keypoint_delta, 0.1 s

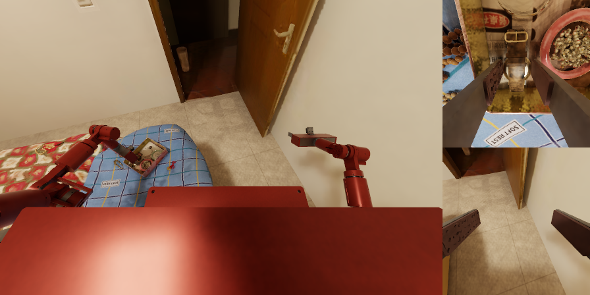R 408 671 494, 0 66 75, 100 0 0, 94. L -529 782 394, 0 100 3, 86 2 -51, 35. Base. Camera 811, -2 85 53, 100 2 0

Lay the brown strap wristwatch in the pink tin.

R500500500500500500500500500 L500504500511499494489499507 B500500500
